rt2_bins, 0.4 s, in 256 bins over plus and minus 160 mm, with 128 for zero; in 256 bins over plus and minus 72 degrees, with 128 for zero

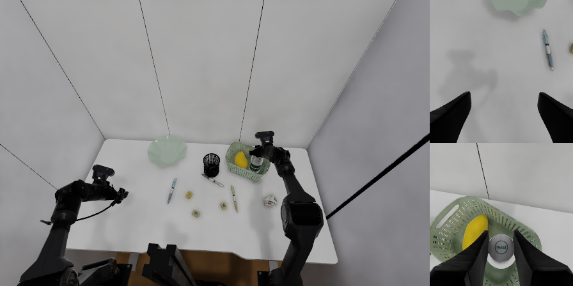R 532 -263 178, 70 15 -70, 21 -98 0, 29. L 267 329 193, 46 -12 -88, -24 -97 0, 81. Camera -83 -67 965, 63 2 -78, 5 -100 2

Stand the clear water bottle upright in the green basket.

0 124 127 133 128 128 128 101 140 92 114 124 141 117 77
